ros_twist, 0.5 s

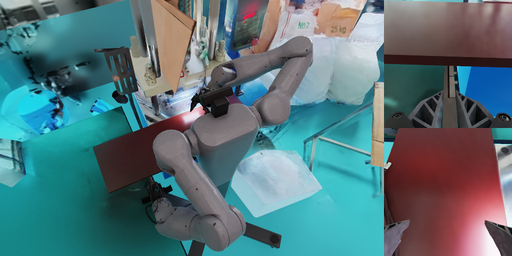R 261 -22 151, -2 57 -82, 100 4 0, 82. L 84 286 15, 88 1 -47, 2 -100 1, 13. Camera -396 307 1159, 50 -24 -83, -43 -90 0

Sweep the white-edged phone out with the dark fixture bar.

right_twist: {linear: {x: 0.000, y: 0.000, z: 0.000}, angular: {x: 0.00, y: 0.00, z: 0.00}}
right_gripper: {position: 0.083}
left_twist: {linear: {x: -0.035, y: 0.033, z: 0.001}, angular: {x: -0.01, y: -0.01, z: 0.09}}
left_gripper: {position: 0.000}
